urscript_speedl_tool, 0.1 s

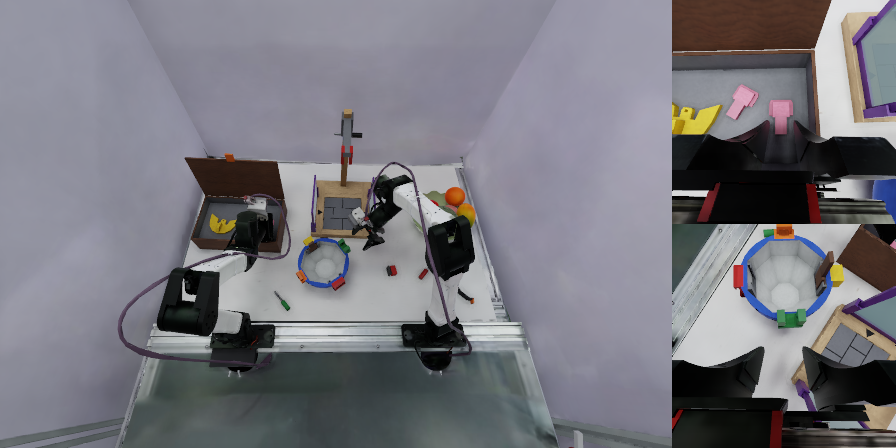R 95 844 424, -67 63 -38, -52 -3 85, 65. L -246 895 502, 6 51 86, 100 0 -6, 41. Camera 973, 1 87 50, 100 -2 0

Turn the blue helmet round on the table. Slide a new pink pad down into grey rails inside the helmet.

speedl(in_tool([-0.001, 0.004, -0.002, 0.01, 0.01, 0.03]), a=5) # right
rq_move(74) # right
speedl(in_tool([0.000, 0.000, 0.000, 0.00, 0.00, 0.00]), a=5) # left
rq_move(140) # left
